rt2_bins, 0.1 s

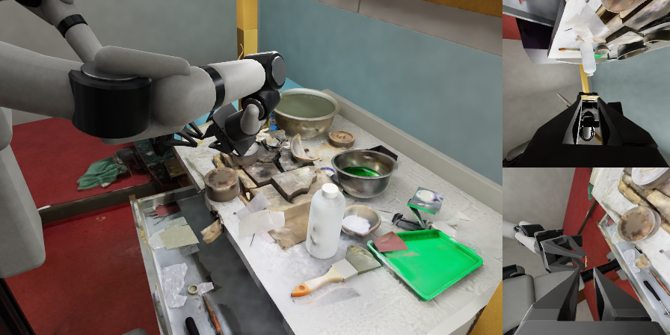R 409 -70 419, -37 73 -57, 43 -41 -80, 22. L 390 -37 408, 56 -75 -34, 82 55 15, 26. Camera 149 -741 839, 39 72 -57, 88 -48 0

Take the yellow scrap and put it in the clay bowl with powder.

0 127 129 126 127 128 128 192 128 128 128 128 128 128 187
